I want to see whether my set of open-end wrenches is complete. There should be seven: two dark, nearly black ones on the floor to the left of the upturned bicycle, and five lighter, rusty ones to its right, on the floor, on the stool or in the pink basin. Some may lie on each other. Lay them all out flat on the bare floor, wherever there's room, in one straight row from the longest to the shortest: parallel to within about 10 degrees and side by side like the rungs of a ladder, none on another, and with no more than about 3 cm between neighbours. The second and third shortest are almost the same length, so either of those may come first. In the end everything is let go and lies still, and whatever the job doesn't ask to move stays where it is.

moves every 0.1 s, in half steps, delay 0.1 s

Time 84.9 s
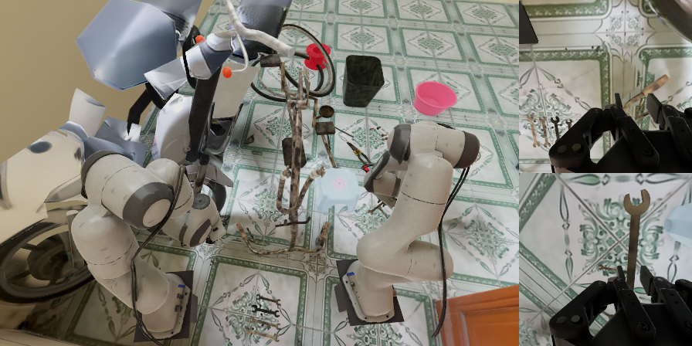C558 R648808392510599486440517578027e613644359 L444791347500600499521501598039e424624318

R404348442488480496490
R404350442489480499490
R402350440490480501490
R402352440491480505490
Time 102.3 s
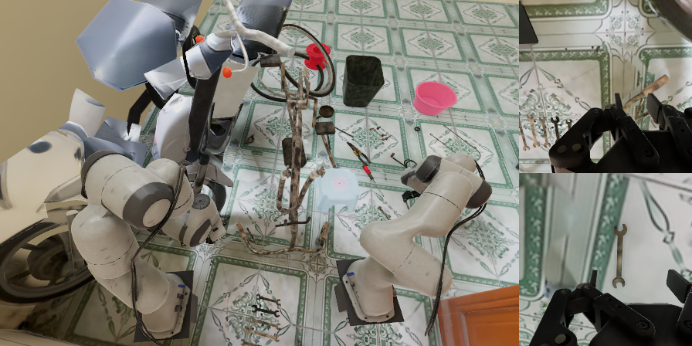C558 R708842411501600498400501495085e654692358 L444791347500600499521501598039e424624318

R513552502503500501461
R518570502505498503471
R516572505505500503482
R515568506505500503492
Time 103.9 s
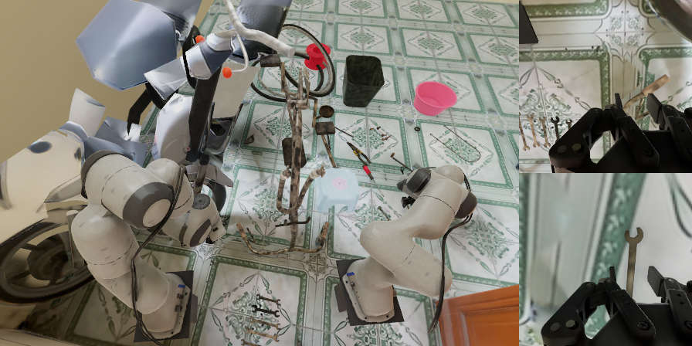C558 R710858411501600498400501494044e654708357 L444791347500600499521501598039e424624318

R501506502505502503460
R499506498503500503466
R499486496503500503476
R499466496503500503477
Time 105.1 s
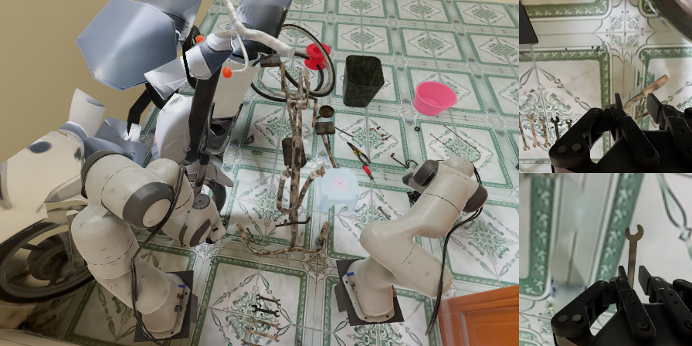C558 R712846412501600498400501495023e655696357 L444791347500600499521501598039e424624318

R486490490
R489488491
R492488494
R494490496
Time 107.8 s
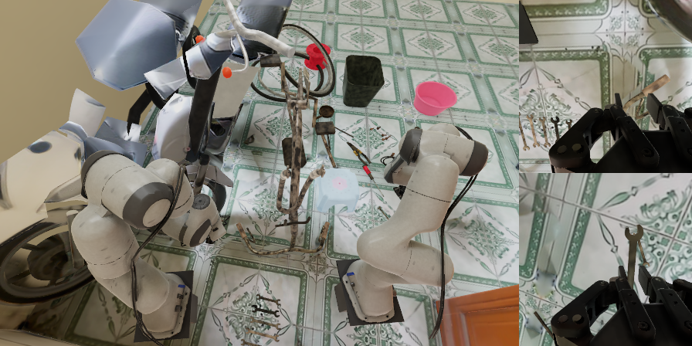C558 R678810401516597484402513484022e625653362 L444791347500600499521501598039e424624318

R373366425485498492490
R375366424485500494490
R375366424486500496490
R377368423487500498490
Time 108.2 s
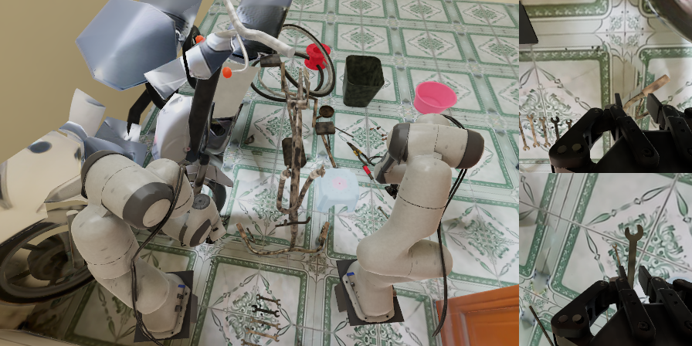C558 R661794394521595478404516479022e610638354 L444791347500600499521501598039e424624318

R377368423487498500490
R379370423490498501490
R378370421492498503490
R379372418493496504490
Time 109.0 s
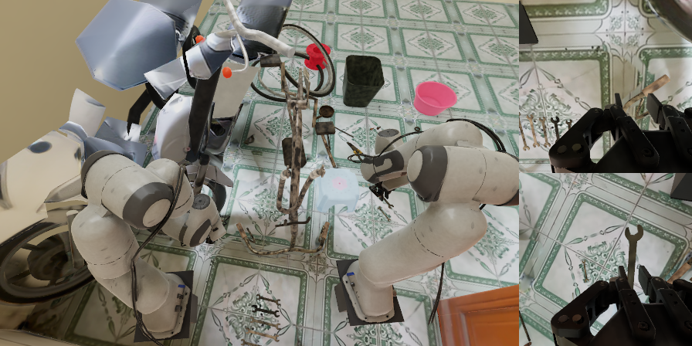C558 R628761376523593470406513468022e605616313 L444791347500600499521501598039e424624318

R384384406501490508490
R385386404503490509490
R385392397504488511490
R383396392504488513490
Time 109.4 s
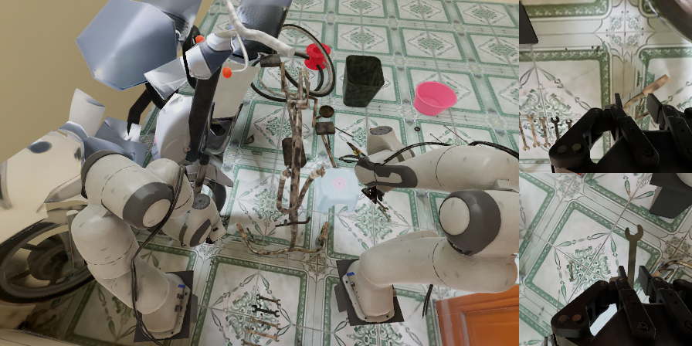C558 R613746365523593471408510461022e611616287 L444791347500600499521501598039e424624318

R384402387505486515490
R386406382507486515490
R387412380507484515490
R389418377509482514490
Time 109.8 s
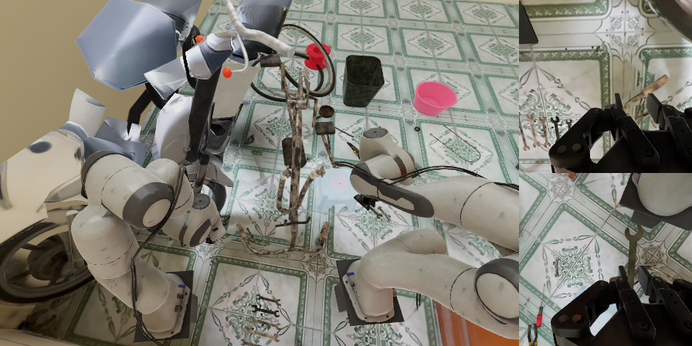C558 R600734353521594474411507454022e619623266 L444791347500600499521501598039e424624318

R387430373509478514490
R387438372509478514490
R384454370506476513490
R384464370506474513490
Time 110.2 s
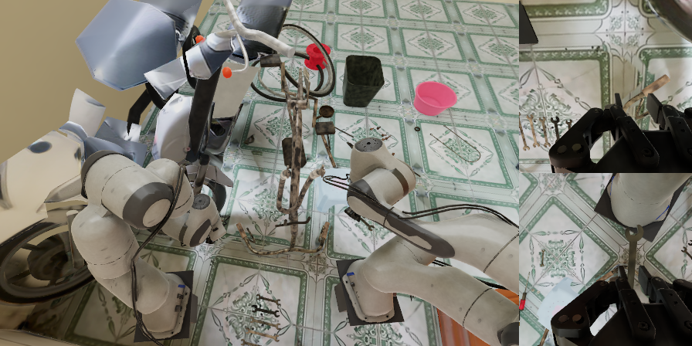C558 R581722335518597481418504443022e633639250 L444791347500600499521501598039e424624318

R382486375502472512490
R379502379499470509490e563516538
R378530389494470506490e529470560
R374552401491470505490
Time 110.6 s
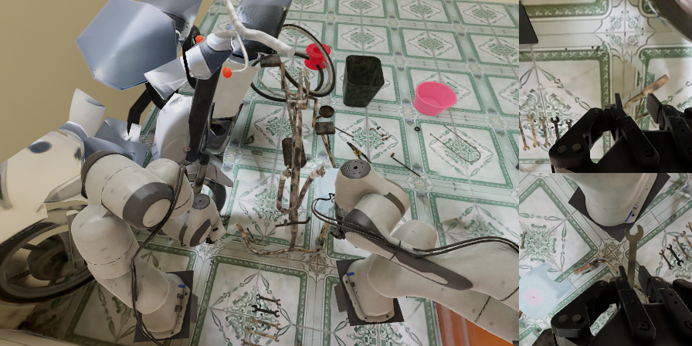C558 R563721319514598487428502431022e643645252 L444791347500600499521501598039e424624318

R376578420489472504490
R376596428483472499490
R384612438480474496490
R388624443477476495490
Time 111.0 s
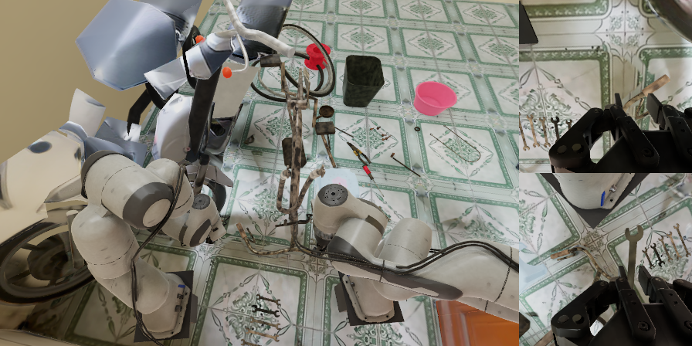C558 R546732311511599490438498421022e639635262 L444791347500600499521501598039e424624318

R392636448477476495490
R395642451477476495490
R397646452477476495490
R400648454478478497490
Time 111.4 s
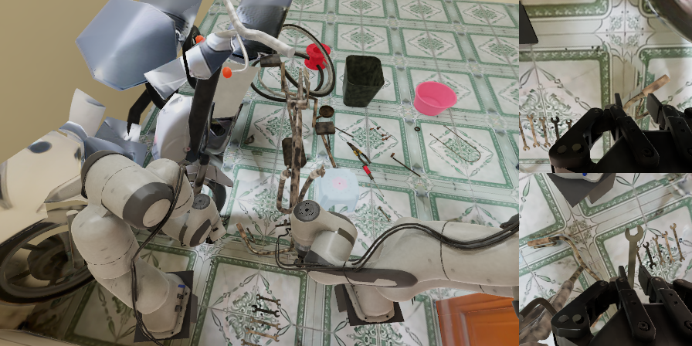C558 R533751309511599488448495414022e616620278 L444791347500600499521501598039e424624318

R402654455478480499490
R407660456480482498490
R415668461483484499490
R421672466488484502490
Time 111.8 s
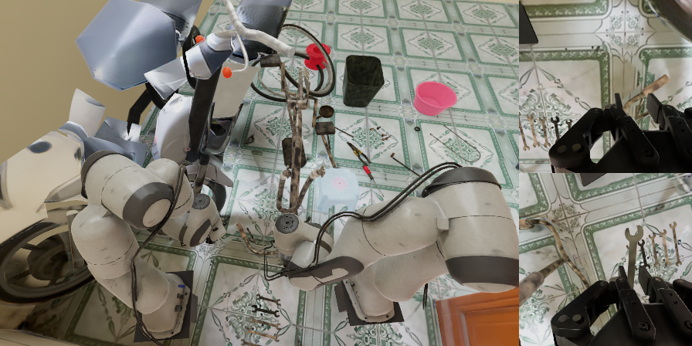C558 R522770305511598486459491409022e585616296 L444791347500600499521501598039e424624318

R428678469492486503490
R436682473495490504490
R444686477501492502490e293642568
R451688479505492503490
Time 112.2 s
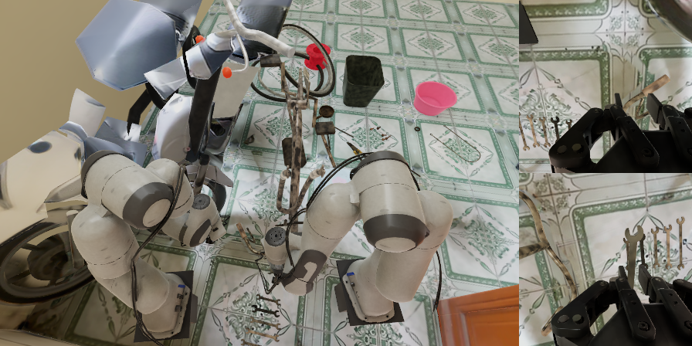C558 R513793303507599486468489406022e557628311 L444791347500600499521501598039e424624318

R456690481510492503490
R459690484513492506490
R465692489515494506490
R468692492517494507490
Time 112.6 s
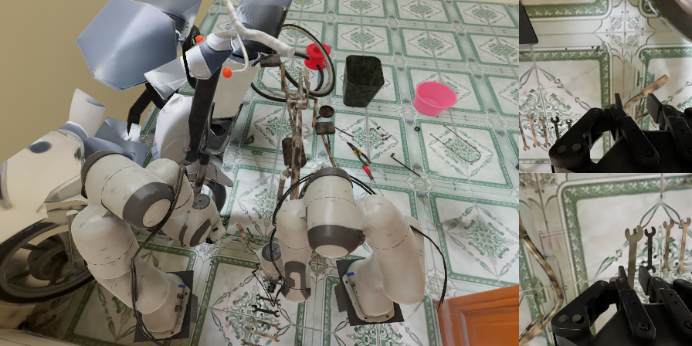C558 R508816299504599490474492404022e534648310 L444791347500600499521501598039e424624318

R474690498517494507490
R477688501517496507490
R481664506515498506490
R482642510512502504490
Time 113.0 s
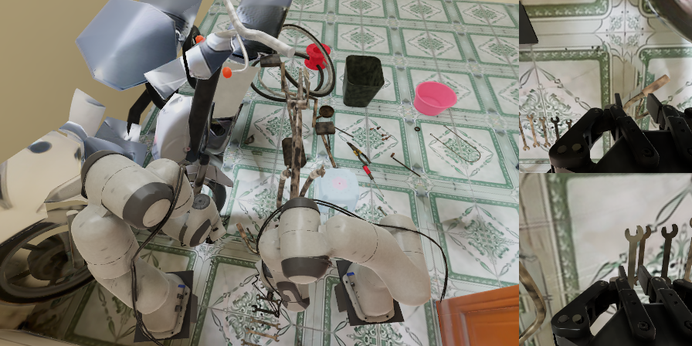C558 R507840297502600496479497402022e522670303 L444791347500600499521501598039e424624318

R484612514510502503490
R484586516507504502490
R484564516507504502490
R488548515505506503490
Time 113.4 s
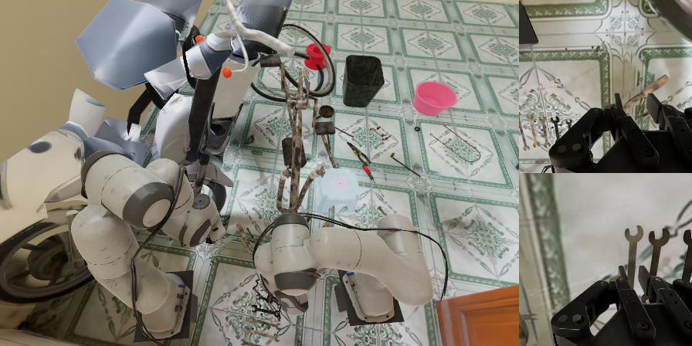C558 R506852297501600498480498402022e518684300 L444791347500600499521501598039e424624318

R489534512504504501490
R493522511504504501490
R494516513504504501514
R496512512504504501507
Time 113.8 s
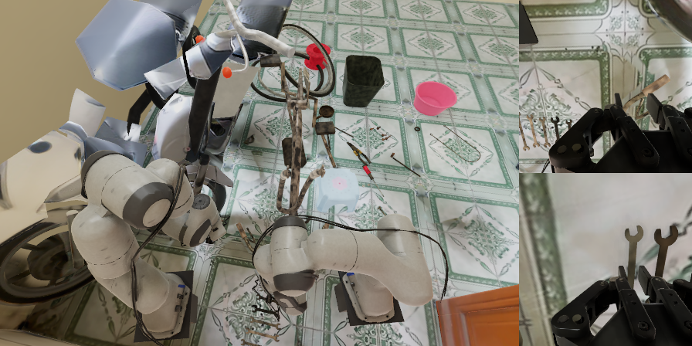C558 R505856297500600498479498402022e517688300 L444791347500600499521501598039e424624318

R498512511504504501507
R498512511506504500500
R499512511504504501500
R500510506
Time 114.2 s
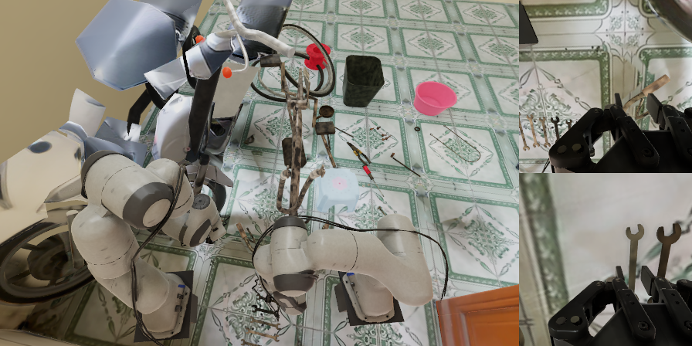C558 R505856298500600499479499402029e517689299 L444791347500600499521501598039e424624318

R501506502
hold
hold
hold
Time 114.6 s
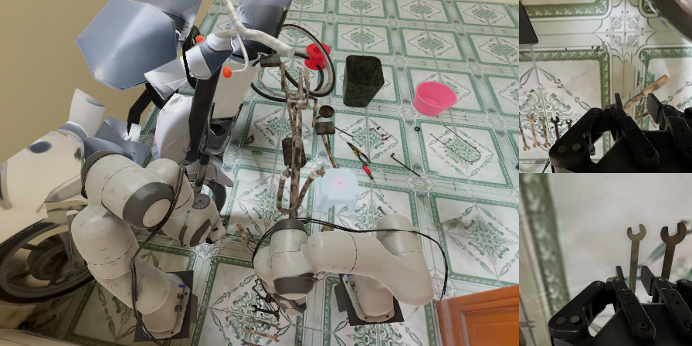C558 R505857299500600500478500403029e517689298 L444791347500600499521501598039e424624318

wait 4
R500480500
R500460500
R504428501499500496500
R510396503498502494500
R521356506494504489500
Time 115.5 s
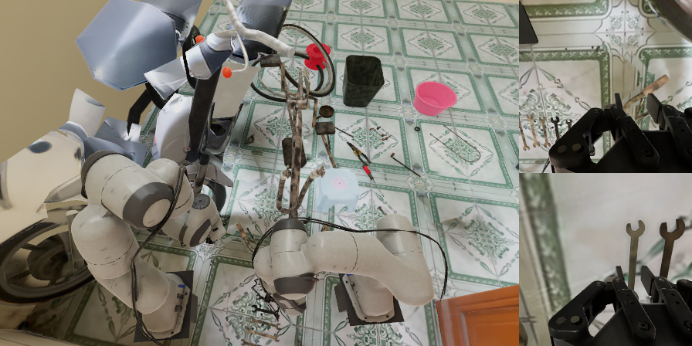C558 R503854299498600500478500403029e518685298 L444791347500600499521501598039e424624318

R533328510492504484500
R547308514489506480500
R556298515487506479500
R566294514484504478500
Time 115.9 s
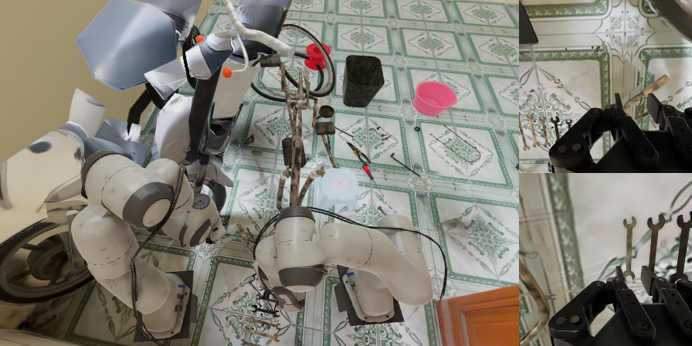C558 R504834301503600498473499404029e524666302 L444791347500600499521501598039e424624318

R572296514484502478500
R579298515484502478500
R582302517487502479500
R588306517490500482500
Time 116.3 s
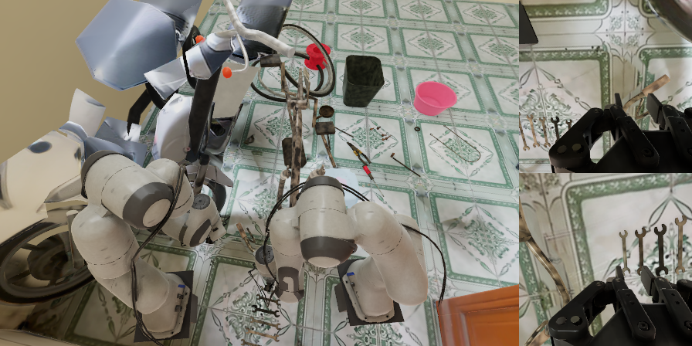C558 R510810303513599490467495406029e540642309 L444791347500600499521501598039e424624318

R591308518492500484500
R596312516495502485500
R601316517497502484500
R605320517500504487500
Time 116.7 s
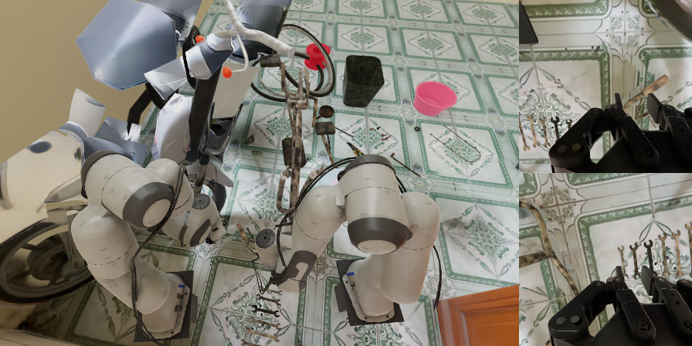C558 R518786305520597486462494408029e563623308 L444791347500600499521501598039e424624318

R610324518502504489500
R614330518506506492500
R618336517506506494500
R623342520509508495500
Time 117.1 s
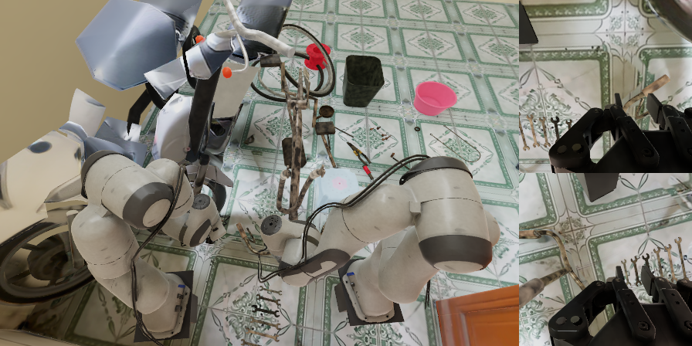C558 R528762306526595485458497409029e592615296 L444791347500600499521501598039e424624318

R628348522509510497500
R632356527512514498500
R635364530513516500500
R642376539515518499500
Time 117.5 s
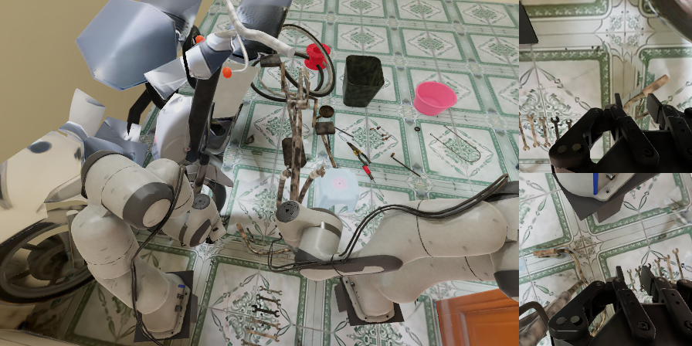C558 R542740308527595485453500412029e622620281 L444791347500600499521501598039e424624318

R647386547516520499500e683648362
R651404561516524499500e643654361
R655420572515526499500
R656448587508528499500
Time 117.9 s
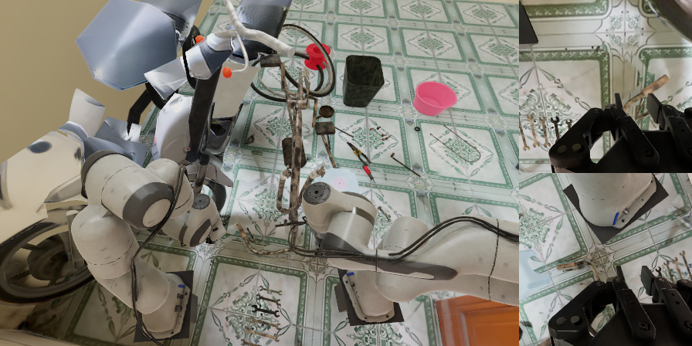C558 R560723315527596487443505418029e642634267 L444791347500600499521501598039e424624318

R655472595504528499500
R648504602499526496500
R643526604496526493500
R633552601493524492500
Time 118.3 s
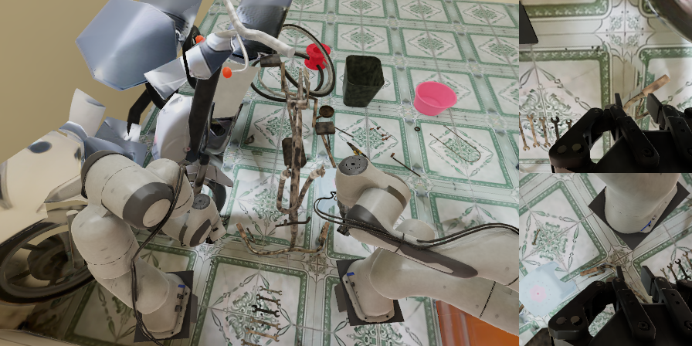C558 R579719331523596486431506428029e645643255 L444791347500600499521501598039e424624318

R621568603490522491500
R612586601490518489500
R609596598487516486500
R605608593486514484500
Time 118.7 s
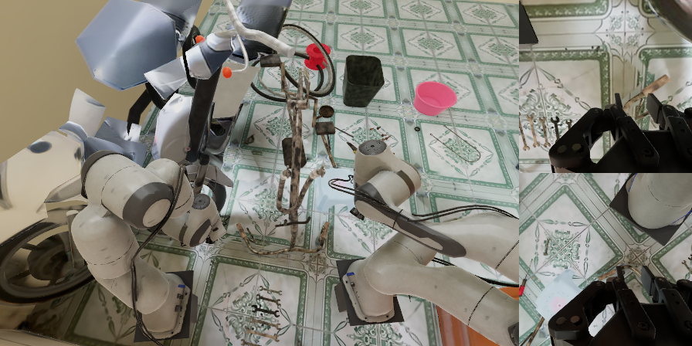C558 R593729346521596483422506437029e635636257 L444791347500600499521501598039e424624318

R604616587486512484500
R604620583488510483500
R604622583488508483500
R605626580490506484500
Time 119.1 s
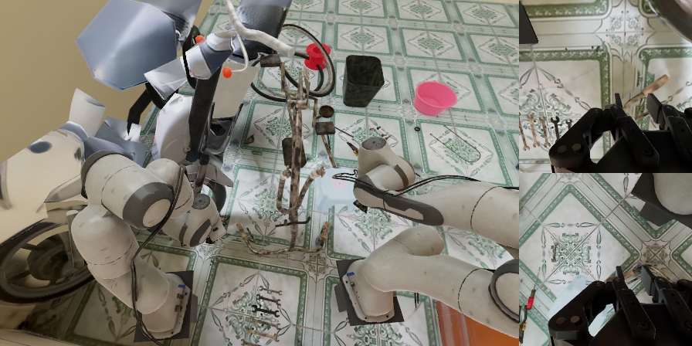C558 R604746359522596481418508444029e622622275 L444791347500600499521501598039e424624318

R607632578490504484500
R609636573493502485500
R610640568493500485500
R611642566496498487500
